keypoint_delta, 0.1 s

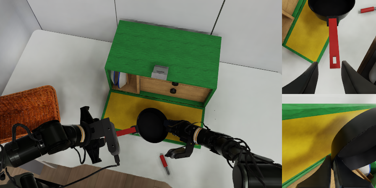R 101 900 298, -68 56 48, -71 -68 -21, 3. L -116 761 221, 39 87 30, 26 20 -94, 32. Camera 990, 0 91 42, 100 0 0

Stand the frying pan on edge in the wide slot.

R500500500497497499503503501 L476506493519492495516492504
